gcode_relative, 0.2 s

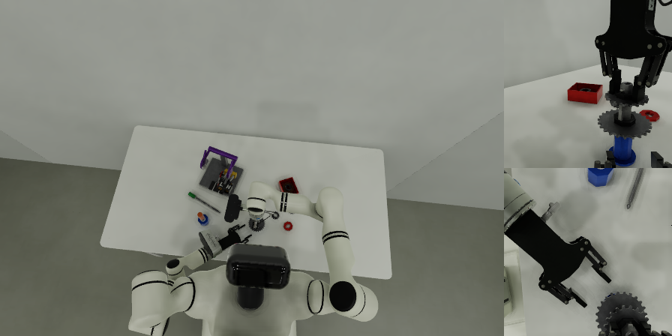R 270 -17 109, 0 -1 -100, 99 -17 0, 28. L 235 30 43, 53 -77 -35, -82 -57 0, 43. Camera 19 3 1282, 38 0 -92, 3 -100 1

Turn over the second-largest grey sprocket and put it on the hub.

T1 G91 G1 X-0.1 Y-0.7 Z-4.8 A0.0 B0.0 C0.0 S0.0
